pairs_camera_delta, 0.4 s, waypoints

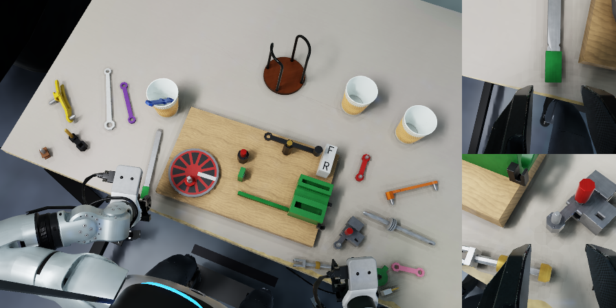R 227 219 864, -6 -51 86, 100 -9 2, 36. L -196 94 912, 7 -18 98, 99 13 -4, 34. Camera 944, 0 -33 -94

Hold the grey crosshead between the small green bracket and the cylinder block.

R: position x=+1 y=-2 z=+7 rotation rx=-0.2 ry=+0.3 rz=+0.4 grip=-7 | L: position x=+0 y=+0 z=+0 grip=+1
